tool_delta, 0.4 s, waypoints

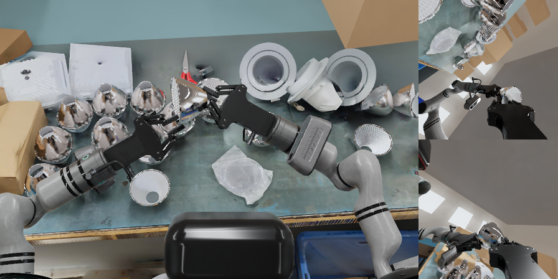R -6 569 471, -88 -37 31, 45 -40 80, 5. L -63 603 426, 87 -23 43, -47 -65 60, 15. Camera 879, 0 84 55, 100 0 0

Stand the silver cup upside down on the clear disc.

R499501500499499500495 L499501496500500500501
